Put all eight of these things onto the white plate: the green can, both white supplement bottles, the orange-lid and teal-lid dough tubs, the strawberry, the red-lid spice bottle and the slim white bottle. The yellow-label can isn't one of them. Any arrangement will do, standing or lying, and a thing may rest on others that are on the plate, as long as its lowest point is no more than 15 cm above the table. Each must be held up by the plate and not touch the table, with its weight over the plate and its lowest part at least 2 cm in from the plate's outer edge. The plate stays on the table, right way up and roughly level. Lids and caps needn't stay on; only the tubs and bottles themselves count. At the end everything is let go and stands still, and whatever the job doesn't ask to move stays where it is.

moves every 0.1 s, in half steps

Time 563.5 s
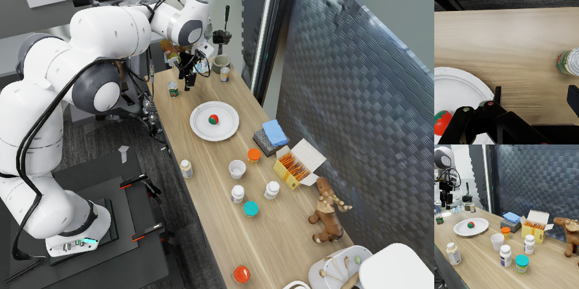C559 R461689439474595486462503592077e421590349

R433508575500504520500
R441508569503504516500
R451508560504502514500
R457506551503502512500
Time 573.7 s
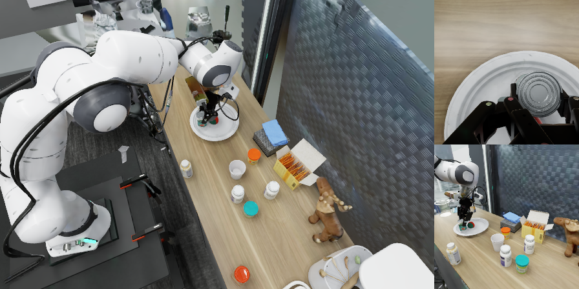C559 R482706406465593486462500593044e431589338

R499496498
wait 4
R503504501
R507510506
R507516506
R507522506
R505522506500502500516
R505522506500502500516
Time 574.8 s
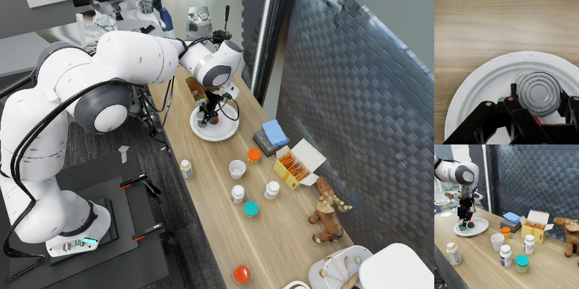C559 R482707406465593486462500593047e431590338

R508520507500502500516
R508516507500502500510
R504492505
R500468500499500503500
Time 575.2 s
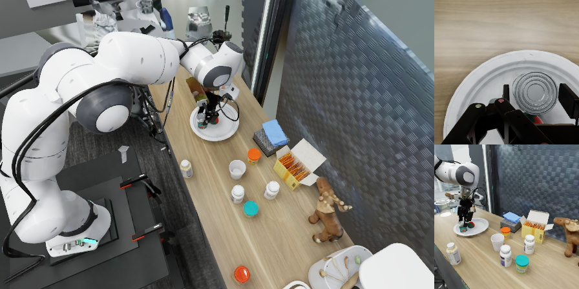C559 R482707406465593486463500593060e431590339

R504438498
R505414496498500501500
R512416488501500497500
R518426481
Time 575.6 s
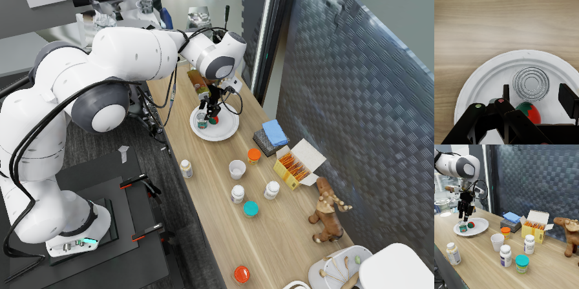C559 R485697406465593486463500593060e430588337

R533444463503500492500
R549458449504500489500
R539474456505498491500
R543486449507498490500
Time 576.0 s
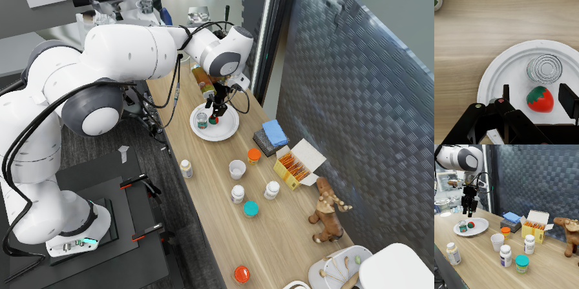C559 R492691401469594487465501593060e430586334

R549496444508496488500
R556504439508496483500
R562508434511496480523
R563508431511496477523
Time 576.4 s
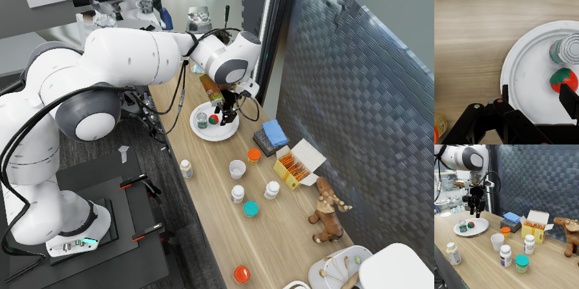C559 R502691393475596490465501594067e430584331

R560508430511494477521
R558506429510494478512
R558506429510494478500
R557506432510494478500
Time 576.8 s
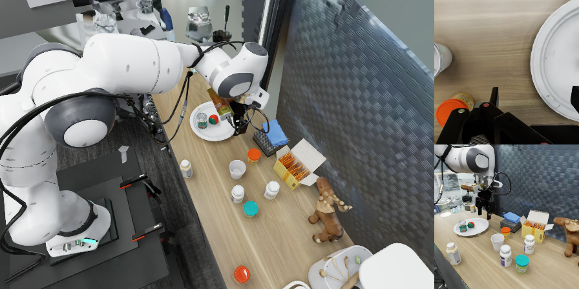C559 R514693384485599494465501594083e430583327

R557508432510494478500
R559508431511496480500
R558508434509496481500
R555508437508496483500
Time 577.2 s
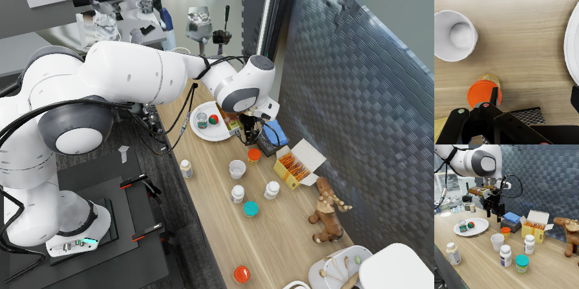C559 R524695374494600498465500594083e431582323

R547508445505494487500
R538508454504494489500
R532510465505494491500
R529512471505494491500
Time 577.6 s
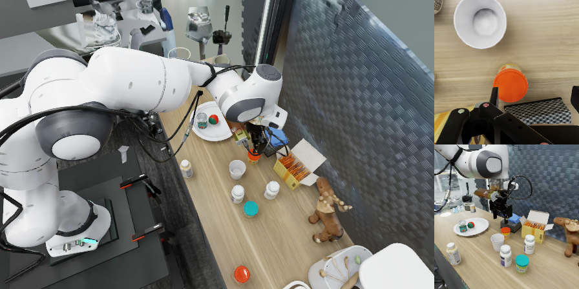C559 R531695367498600499465500594083e432582321

R518512483503494492500
R516516486502496495500
R513516490503496497500
R515518489503496497500
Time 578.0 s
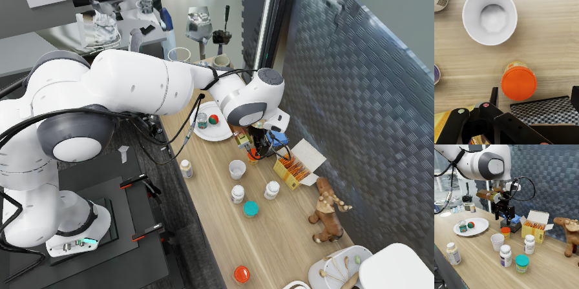C559 R532696365498600499465500594083e433583320

R518518487503496497500
R520518486503496497500
R521516488503496497500
R521512493503496497500
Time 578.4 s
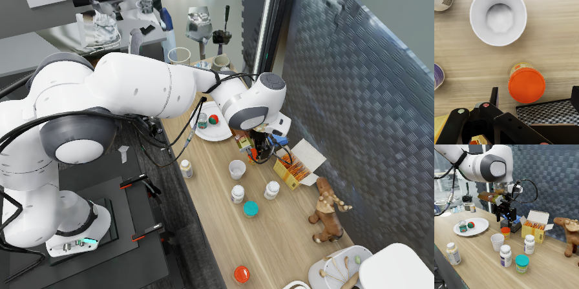C559 R533698363498600499465500594083e434583320

R519510498502496495500
R516506501502496495500
R512506503502494495500
R512504501503494497500
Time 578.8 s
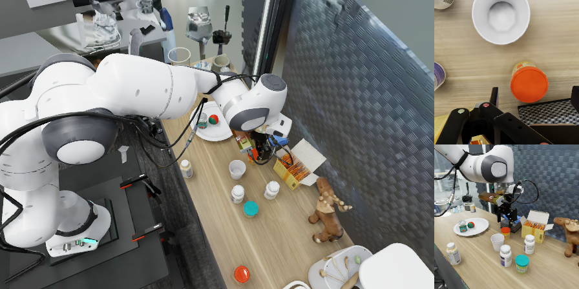C559 R534698363498600499464500593083e435584320

R512504501503496497500
R509504500
R505504502
R502502504
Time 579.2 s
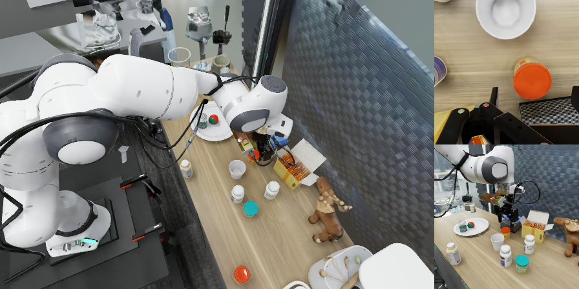C559 R536699362500600499463500593083e435584320

R500502504
R498500505
R497500503
hold
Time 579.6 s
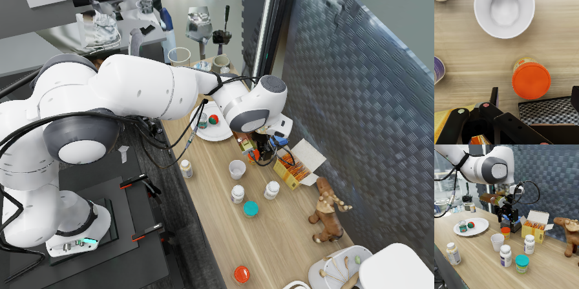C559 R535699363500600500463500593083e435584320

hold
hold
hold
hold
R502518504501500497500
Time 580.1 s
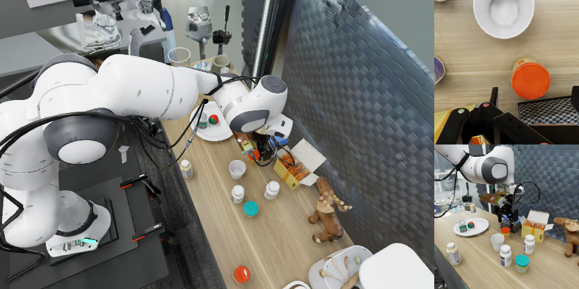C559 R536699363500600500463500593083e435584320

R504538505
R502556504
R496568500
R492560497498500501490
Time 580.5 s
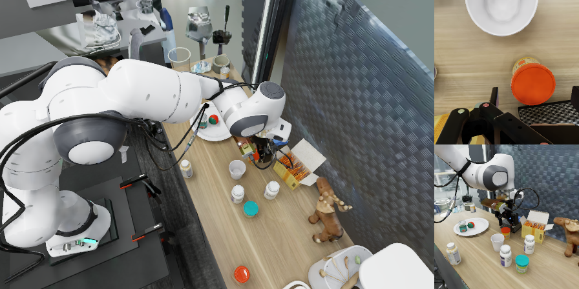C559 R536706363501600501463500593083e437587321

R489546494498500501490
R489526496498500501492
R491510495
R492500497
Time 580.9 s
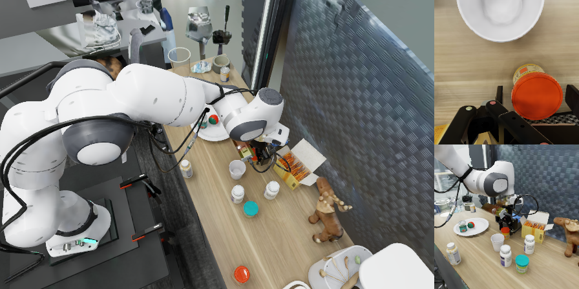C559 R536711363500600500463499593073e439589322

R494498496
R494498496500500500460
R494500496500500500460
R493500494500500500460
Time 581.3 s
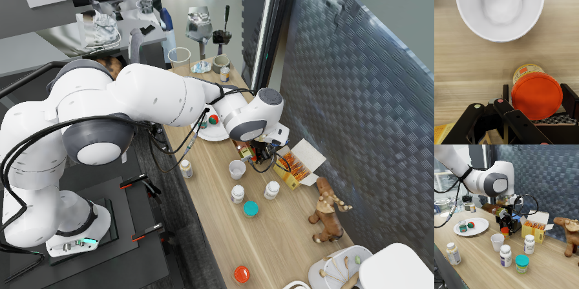C559 R536711363500600500463499593057e439589322

R494498496500500500460
R494498496500500500460
R494498496498500501460
R489480496498500501460
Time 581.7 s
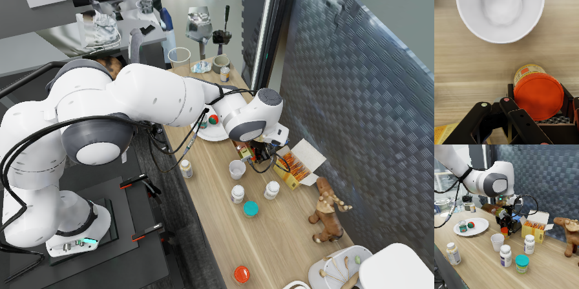C559 R536711363500600501463500593051e439588322

R484462499497500503490
R480434518
R473412537
R461398564
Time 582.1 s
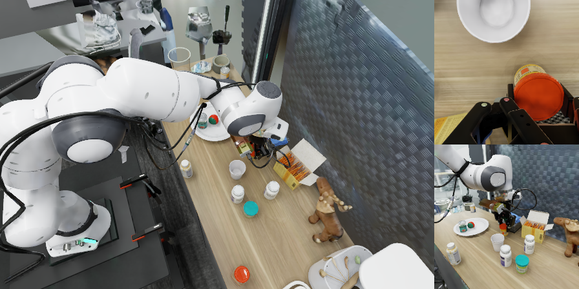C559 R534704366500600501462500593051e436585322

R453392585
R450396598
R453402603
R457408603495502504490
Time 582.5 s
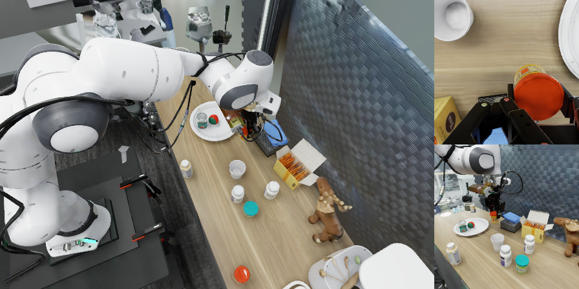C559 R526689381500600501462499592051e429581324

R462414603495502503490
R469426596
R477438588496504500490
R482450576496504500490
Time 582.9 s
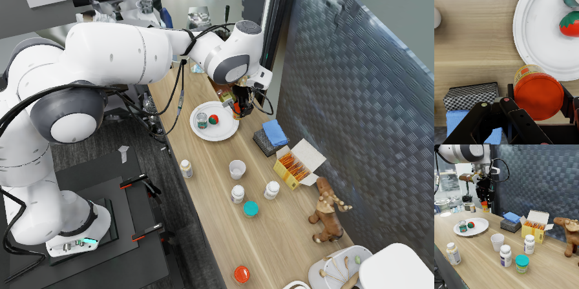C559 R519679397500600502461498592051e426580327

R481464575496504500490
R478476576494504501490
R487486557495504503490
R490504555495504503490
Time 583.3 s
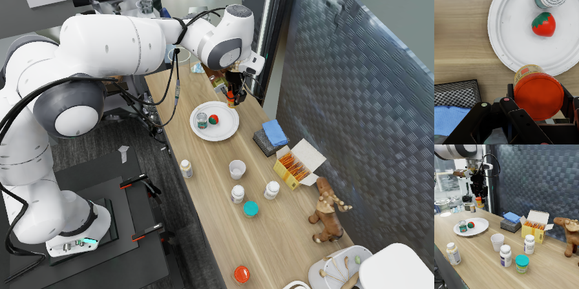C559 R514675407501600503461498592051e424580330

R495520555
R496542554496504500490
R495558555
R498574549
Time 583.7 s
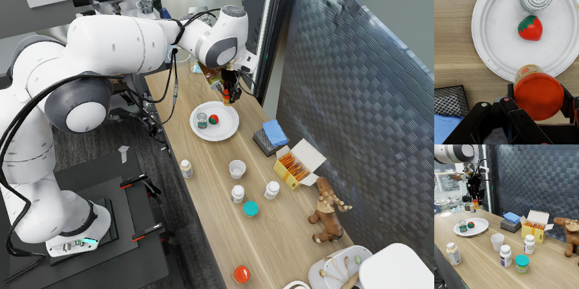C559 R510681413500600502462499592051e425582333

R503586540
R507578530
R507578519
R509570514
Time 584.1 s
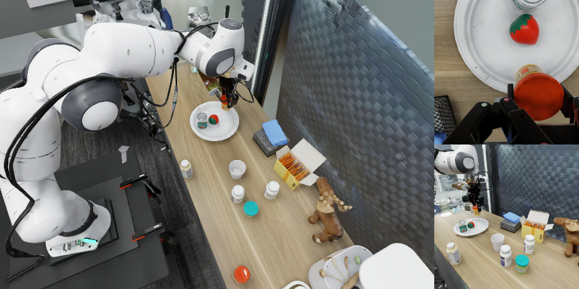C559 R509693417500600501462499592051e428587337

R507564510
R507554510
R507542510
R506534508
